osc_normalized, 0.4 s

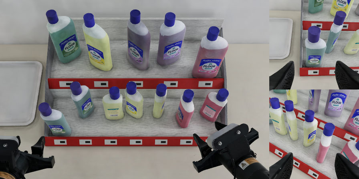R 267 -189 261, 77 37 -52, 46 -88 7, 57. L 250 252 248, 82 -8 -56, -6 -100 5, 56. Camera 5 -6 967, 48 0 -88, -1 -100 0

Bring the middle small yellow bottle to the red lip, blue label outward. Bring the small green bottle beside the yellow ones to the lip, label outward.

[0.219, 0.193, 0.006, -0.024, 0.078, 0.161, -0.13, 0.186, -0.095, 0.031, 0.013, 0.099, 0.032, -0.13]
